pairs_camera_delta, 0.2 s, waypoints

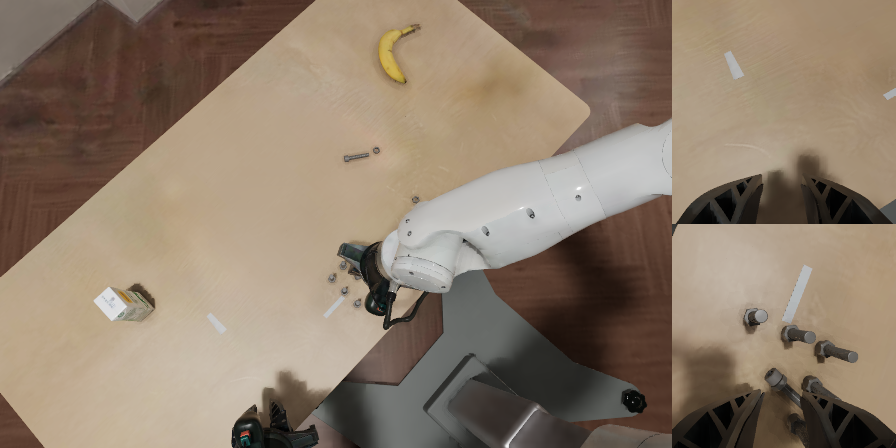R 51 85 824, -27 25 93, -91 -40 -15, 21. L -110 285 715, -14 -27 95, 95 -29 6, 21. Camera 892, -1 -23 -97

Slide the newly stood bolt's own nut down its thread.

R: position x=-3 y=-7 z=+0 rotation rx=+4.3 ry=-2.4 rz=-21.6 grip=-1 | L: position x=+0 y=+0 z=+0 rotation rx=+0.0 ry=+0.0 rz=-0.1 grip=-1
